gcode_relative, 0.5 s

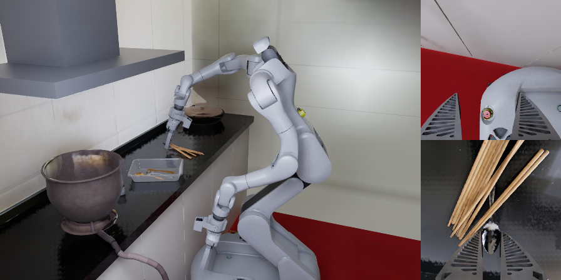R 562 -352 44, 30 2 -95, -7 100 0, 38. L 230 233 -285, 26 1 -97, 0 -100 -1, 119. Base. Camera -44 1648 832, 16 -93 -34, -99 -17 0

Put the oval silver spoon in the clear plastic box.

T1 G91 G1 X10.5 Y1.7 Z27.2 A0.6 B-9.9 C-0.1 S31.9
